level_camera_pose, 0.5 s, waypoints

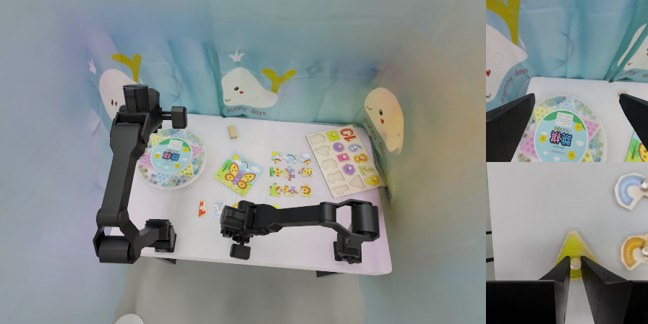R -13 931 196, -33 94 5, 15 0 99, 8. L -251 653 512, 1 62 78, 100 1 -2, 86. Camera 953, 1 89 46, 100 -1 0
R497733299467594505515500599008 L437663378501562578600501498086

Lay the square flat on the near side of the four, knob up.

R497732299467594505515500599028 L437663378501562579600501498086
